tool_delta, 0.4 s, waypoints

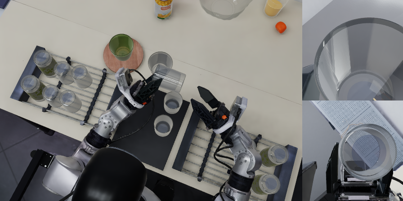R 120 760 249, -67 -35 65, 33 64 69, 70. L 26 754 301, 66 -66 36, -26 -65 -71, 58. Camera 1020, 0 95 30, 100 0 0

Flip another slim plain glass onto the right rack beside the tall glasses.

R497496503502498502501 L494510504496499497460
